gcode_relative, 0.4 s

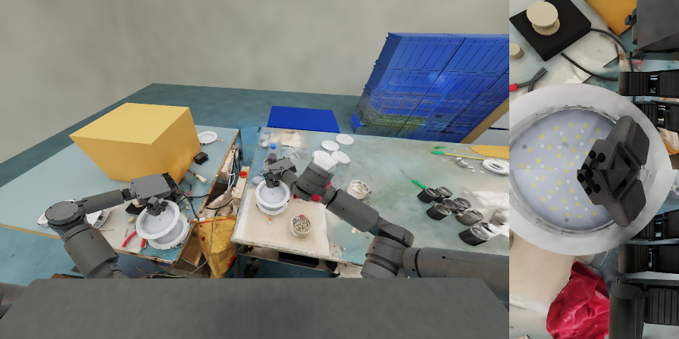R 571 -115 87, -17 -12 -98, -94 32 12, 0, tips -62 -90 110, -60 -96 120, -32 -98 102, -6 -90 64. L 436 360 118, -17 13 -98, 91 -35 -21, 0, tips -58 104 100, -55 110 110, -26 118 110, -11 105 32. Base. Camera 57 1 699, 71 0 -71, 0 -100 0

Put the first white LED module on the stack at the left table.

T1 G91 G1 X0.4 Y0.4 Z0.2 A0.0 B-0.1 C0.1 S0.0
T2 G91 G1 X0.4 Y-2.2 Z-3.0 A0.2 B-0.4 C-0.1 S0.0
